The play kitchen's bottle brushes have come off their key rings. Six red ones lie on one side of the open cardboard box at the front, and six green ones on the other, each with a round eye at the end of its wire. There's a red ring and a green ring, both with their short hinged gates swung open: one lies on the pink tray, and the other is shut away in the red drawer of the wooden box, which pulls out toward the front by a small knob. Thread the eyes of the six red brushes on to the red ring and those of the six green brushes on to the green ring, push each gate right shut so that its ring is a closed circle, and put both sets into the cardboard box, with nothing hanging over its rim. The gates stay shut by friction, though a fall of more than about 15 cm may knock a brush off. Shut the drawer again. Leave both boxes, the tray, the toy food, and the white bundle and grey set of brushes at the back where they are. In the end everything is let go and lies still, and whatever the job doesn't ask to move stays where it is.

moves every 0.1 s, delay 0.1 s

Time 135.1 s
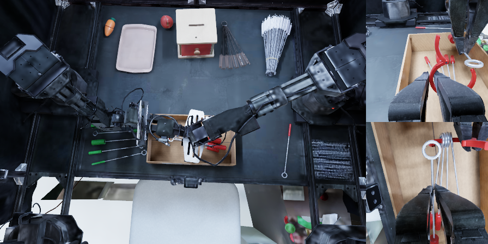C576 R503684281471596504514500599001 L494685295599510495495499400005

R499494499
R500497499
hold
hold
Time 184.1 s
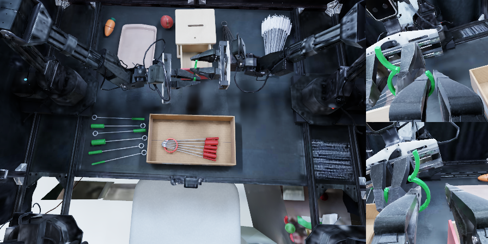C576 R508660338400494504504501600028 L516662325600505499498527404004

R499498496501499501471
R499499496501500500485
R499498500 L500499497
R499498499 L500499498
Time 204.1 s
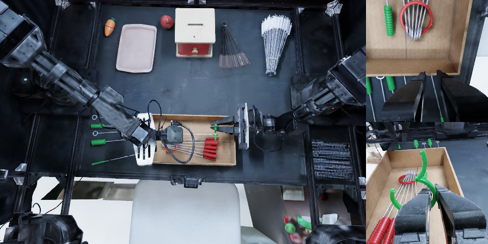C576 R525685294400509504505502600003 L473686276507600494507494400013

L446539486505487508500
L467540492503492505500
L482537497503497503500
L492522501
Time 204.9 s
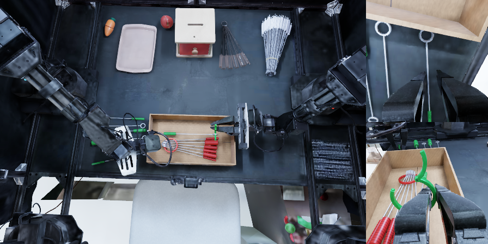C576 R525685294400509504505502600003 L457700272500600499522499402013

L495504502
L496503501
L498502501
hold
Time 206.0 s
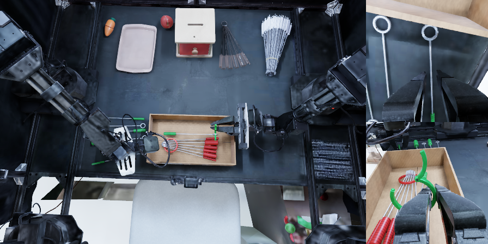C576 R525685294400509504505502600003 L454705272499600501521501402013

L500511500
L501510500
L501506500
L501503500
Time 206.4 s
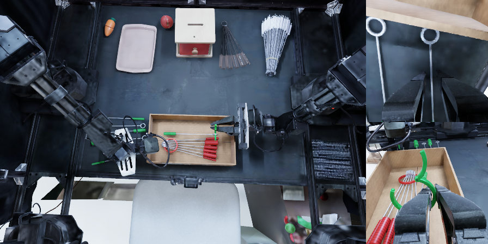C576 R525685294400509504505502600003 L454708272499600501521501402013

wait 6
L501501500
hold
L501501500499500500487
L501501500499500500487
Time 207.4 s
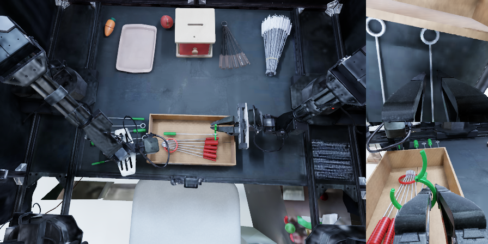C576 R525685294400509504505502600003 L454708272499600500521501402009

L501501501500500500495
hold
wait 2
L499487501
L498473501
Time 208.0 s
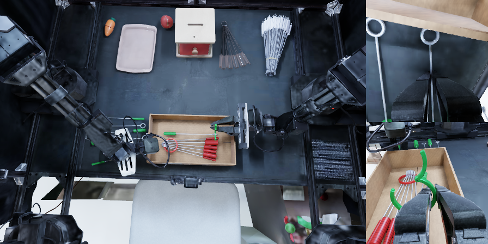C576 R525685294400509504505502600003 L454708272499600501521501402001

L497452499499500498499
L499437496498500496499
L514434498497501494499
L528436501497503492499
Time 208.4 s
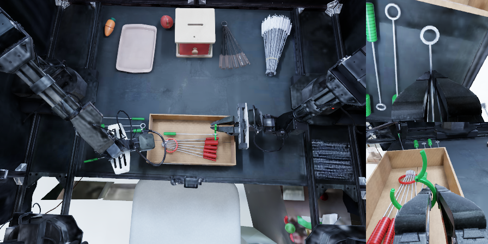C576 R525685294400509504505502600003 L452694274499600502521502402001

L552451508496507490499
L569464515496509489499
L579473518496510488499
L581478519498511488499
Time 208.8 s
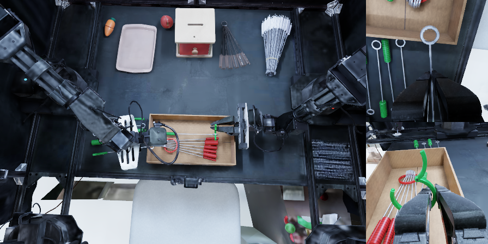C576 R525685294400509504505502600003 L468680276508600498510497401001

L581478518499513488499
L581477518500514487499
L576478517501514487499
L572480516502514487499
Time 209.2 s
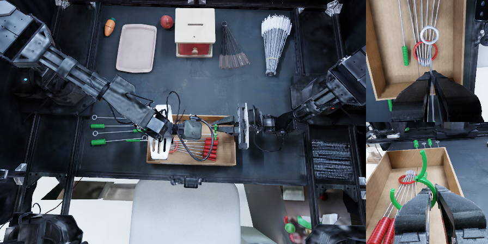C576 R525685294400509504505502600003 L494676281518598494492496400001

L554486511502510490499
L539493507501506493499
L525498503500503495499
L519501502499501495499
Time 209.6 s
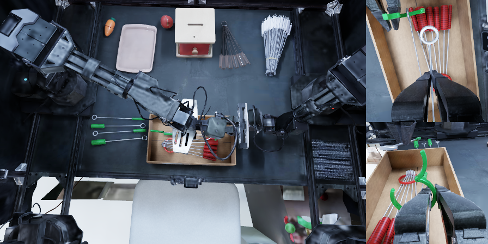C576 R525685294400509504505502600003 L510676284525597494480499402001

L515502502499501496499
L514504502499500496499
L512505502499500497499
L511505502
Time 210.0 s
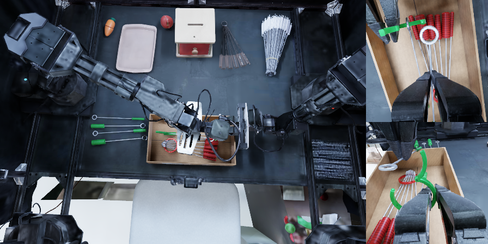C576 R525685294400509504505502600003 L514681284527596493479499402001

L508501502
L506496503
L505493503
L505493503
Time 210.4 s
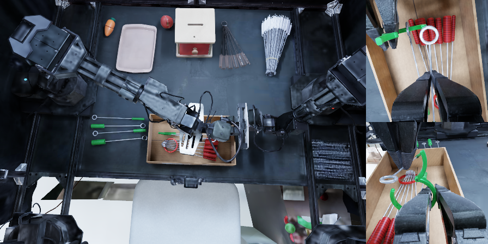C576 R525685294400509504505502600003 L515683284527596493479499402001

L504493502
L504492502
L504493502
L503493501
L503493500
L502493499
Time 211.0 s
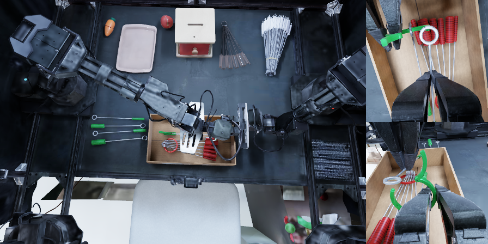C576 R525685294400509504505502600003 L516683285527596493479499402001

L502493499
L502495499
L502495499
L501497499
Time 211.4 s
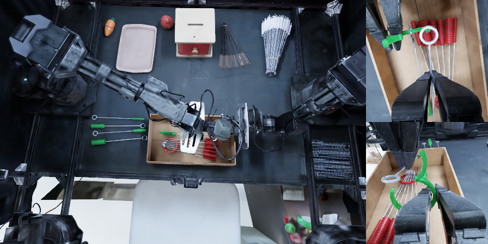C576 R525685294400509504505502600003 L516682285528596493479499402001

hold
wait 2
L501501500
L503503500499499499499
L503507500
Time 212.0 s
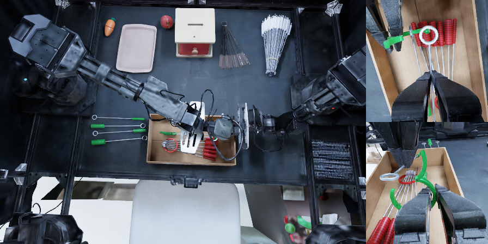C576 R525685294400509504505502600003 L517681284529595493479499402001

L502511501500499501499
L500515502
L499518502501499503499
L500521501501499503499
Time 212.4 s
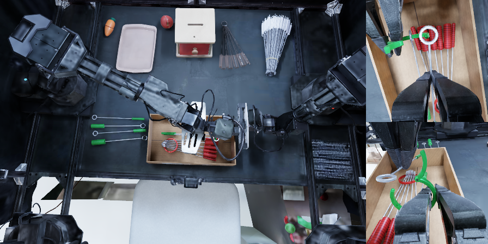C576 R525685294400509504505502600003 L518681284531595492479498402001

L501523501501499503499
L501524501501498503499
L501524502501498503499
L500521502501498503499
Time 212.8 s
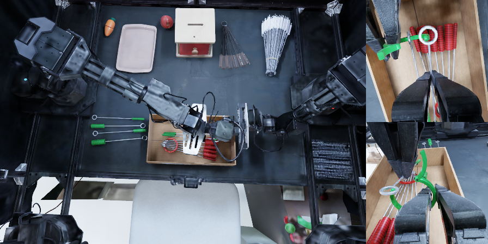C576 R525685294400509504504502600003 L518685284530595492480498402001

L499516502501499503499
L499512503
L499511503
L499511503
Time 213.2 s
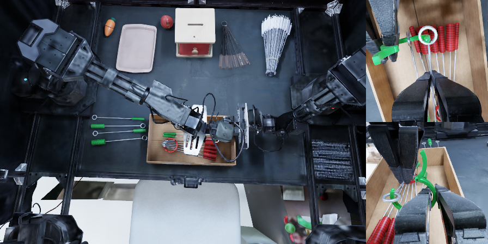C576 R525685294400509504505502600003 L518687284529595493480498402001

L499511502
L499508501
L499505501
L500502501
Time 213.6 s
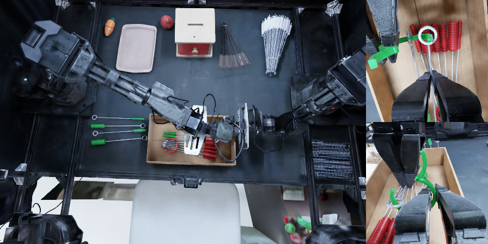C576 R525685294400509504505502600003 L518689284527596493480499402001

hold
hold
hold
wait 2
L500500500500500500514
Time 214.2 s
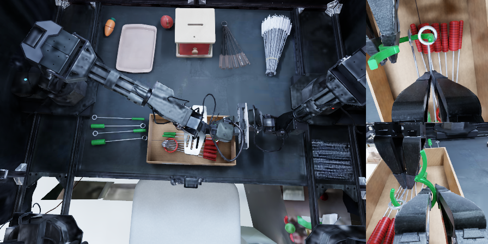C576 R525685294400509504505502600003 L518690284527596493481499402001

L500500500500500500513
L500500500500500500510
hold
hold
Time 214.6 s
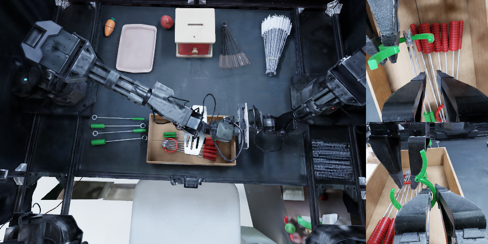C576 R525685294400509504505502600003 L518690284527596493481499402013

hold
hold
L492490500
L484481500
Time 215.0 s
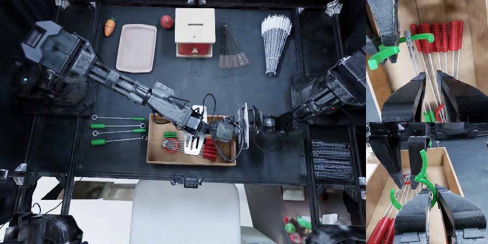C576 R525685294400509504505502600003 L518690284527596494481499402013

L463477499499497502500
L446479499498495505500
L431490496498494508500
L423499495498493510500
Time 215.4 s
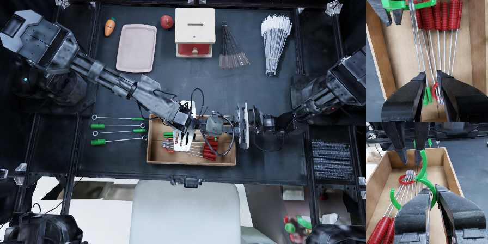C576 R525685294400509504505502600003 L506684286524597494488497401013

L419505496499492511500
L418507497500493511500
L419511498501494511500
L419514498502494511500
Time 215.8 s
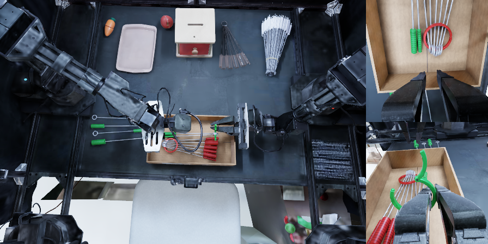C576 R525685294400509504505502600003 L481685286512599495500495400013

L430530499503494511500
L442544500504495511500
L462544502503497508500
L477538502502499505500
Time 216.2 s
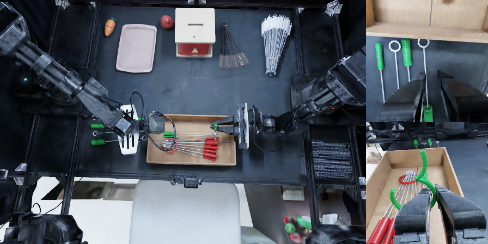C576 R525685294400509504505502600003 L460693286502600498509498400013

L486525503502500503500
L490515503502501503500
L490509502502501503500
L490508502502501503500
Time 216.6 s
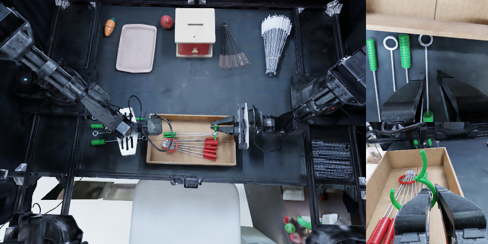C576 R525685294400509504505502600003 L458699287501600498511498401013

L491507502502501503500
L491507502502502503500
L492505502
L494504501
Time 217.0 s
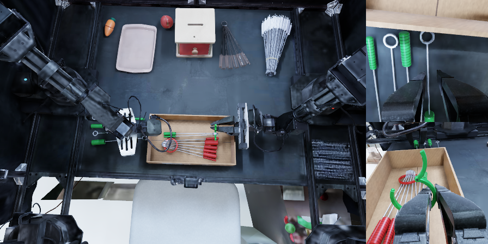C576 R525685294400509504505502600003 L456701287499600499511500401013

L497502501
hold
hold
hold
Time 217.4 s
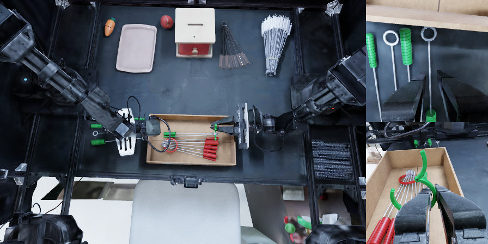C576 R525685294400509504505502600003 L455701287499600500510500401013

L497507500
L494514499
L495515498
L498512499
L500511500
